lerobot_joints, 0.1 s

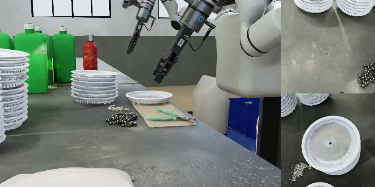R joints 18 60 -53 -98 -92 -114 201, 329 -365 207, 40 22 -89, 0 -97 -24, 50. L joints -47 -92 71 125 121 126 -224, 365 173 162, 48 -23 -85, -19 -97 15, 48. Camera 590 927 253, -23 -96 -18, -97 23 0
{"right_j1.pos": 17.9, "right_j2.pos": 59.6, "right_j3.pos": -53.1, "right_j4.pos": -98.0, "right_j5.pos": -92.1, "right_j6.pos": -114.1, "right_j7.pos": 200.8, "right_grip.pos": 80, "left_j1.pos": -47.3, "left_j2.pos": -92.1, "left_j3.pos": 71.5, "left_j4.pos": 125.1, "left_j5.pos": 120.8, "left_j6.pos": 126.0, "left_j7.pos": -224.1, "left_grip.pos": 78}

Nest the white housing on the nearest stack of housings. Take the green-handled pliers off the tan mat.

{"right_j1.pos": 16.3, "right_j2.pos": 57.6, "right_j3.pos": -59.5, "right_j4.pos": -102.0, "right_j5.pos": -86.6, "right_j6.pos": -114.4, "right_j7.pos": 212.7, "right_grip.pos": 65, "left_j1.pos": -58.7, "left_j2.pos": -89.3, "left_j3.pos": 81.7, "left_j4.pos": 118.5, "left_j5.pos": 108.2, "left_j6.pos": 127.6, "left_j7.pos": -242.3, "left_grip.pos": 67}
